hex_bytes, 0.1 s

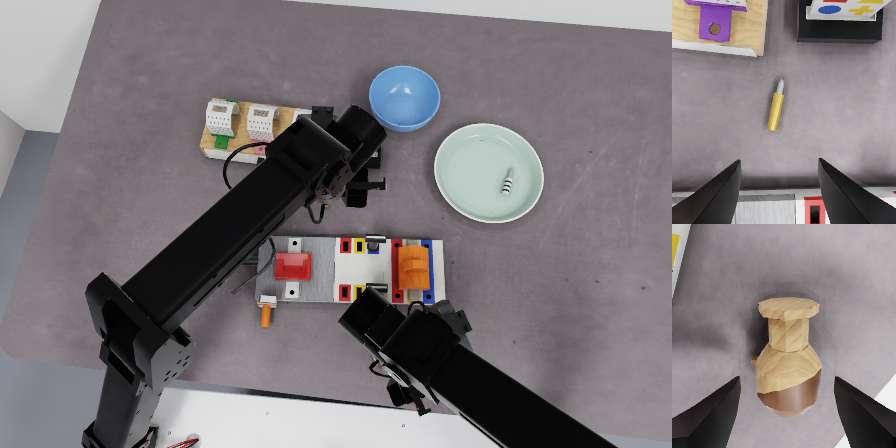R 85 722 16, -1 100 0, 38 0 -93, 58. L -12 659 267, 1 97 26, 100 -1 -3, 46. Camera 763, 0 95 31, 100 0 0

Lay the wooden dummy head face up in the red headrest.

7FD7FA8287F77FD7FF6118008008008008008007FF
